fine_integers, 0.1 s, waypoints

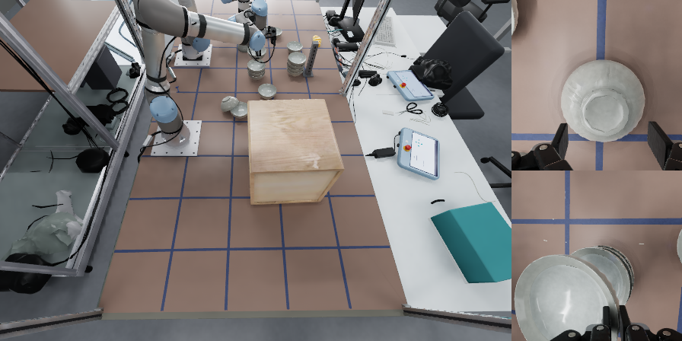R 454 88 194, -1 28 -96, 5 -96 -28, 11. L 372 480 95, 0 0 -100, 2 -100 0, 74. Camera 415 -1128 997, 2 48 -88, 100 -1 2
45416,8797,19401,-28581,-786,1,1100,37188,47976,9513,31375,267,57,7450

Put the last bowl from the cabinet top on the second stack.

45043,9351,16370,-28496,-169,72,44,37136,48034,9499,31382,269,32,7543
